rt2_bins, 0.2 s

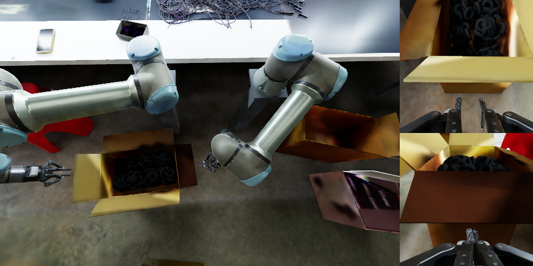R -325 54 243, -11 87 -48, 99 12 0, 0. L -355 800 352, 6 -59 -81, -99 -10 0, 24. Camera -445 103 1296, 30 -4 -95, -4 -100 3

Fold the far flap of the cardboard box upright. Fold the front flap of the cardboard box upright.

0 126 145 108 129 128 130 255 130 107 120 128 128 128 185
